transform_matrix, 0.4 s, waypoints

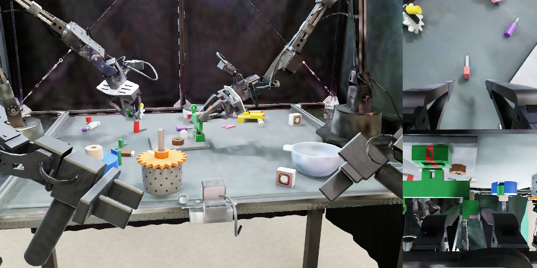R 7 -27 98, -8 92 -38, -100 -9 -2, 19. L 160 182 67, 36 -36 -86, -71 -71 0, 44. Camera -1022 106 369, 95 -11 -30, -12 -99 0
right matrix: 0.058 -0.995 -0.076 0.007 -0.381 -0.092 0.920 -0.027 -0.923 -0.024 -0.384 0.098; gripper: 0.019
left matrix: 0.608 -0.706 0.364 0.160 -0.605 -0.709 -0.363 0.182 0.514 0.001 -0.858 0.067; gripper: 0.044

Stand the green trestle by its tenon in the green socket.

right matrix: 0.057 -0.995 -0.082 0.005 -0.397 -0.098 0.912 -0.031 -0.916 -0.019 -0.401 0.088; gripper: 0.000
left matrix: 0.607 -0.706 0.364 0.160 -0.605 -0.708 -0.364 0.182 0.515 0.000 -0.857 0.067; gripper: 0.045
